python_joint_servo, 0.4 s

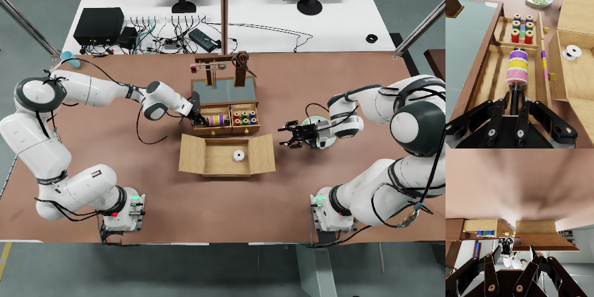R joints 50 6 -45 -161 91 108 17, 311 -273 116, 0 93 -38, -100 0 0, 73. L joints 33 53 -60 -130 53 164 21, 443 134 52, 0 -54 -84, -99 -11 7, 32. Camera -110 8 1027, 37 1 -93, 0 -100 -1
right.servo_j([0.877, 0.104, -0.779, -2.803, 1.592, 1.892, 0.291])
right.gripper.move(0.073)
left.servo_j([0.576, 0.931, -1.050, -2.277, 0.924, 2.857, 0.358])
left.gripper.move(0.032)

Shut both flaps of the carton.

right.gripper.move(0.076)
left.servo_j([0.719, 0.905, -1.180, -2.337, 0.877, 2.782, 0.401])
